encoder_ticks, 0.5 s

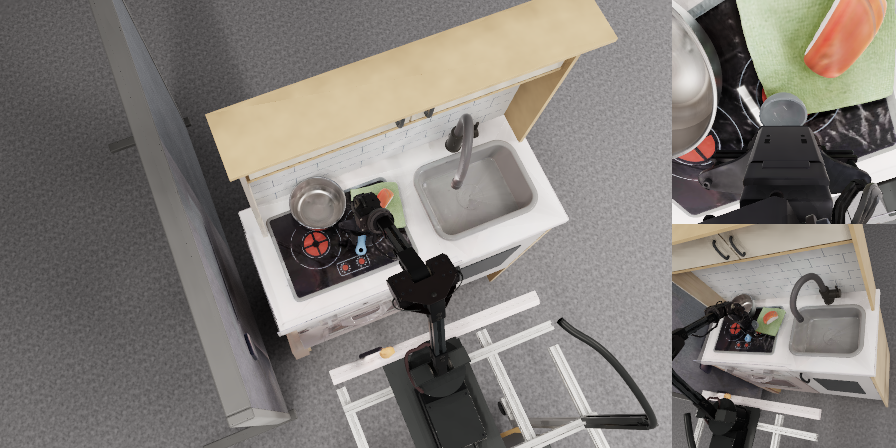R joints 4 20 20 7 56 24, 303 33 87, -14 7 -99, -43 -90 0, 18. Camera -22 212 1341, 28 -11 -95, -35 -94 0
2092,2281,2277,2130,2686,2323,18

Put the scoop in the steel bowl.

2124,2235,2144,2109,2873,2208,4
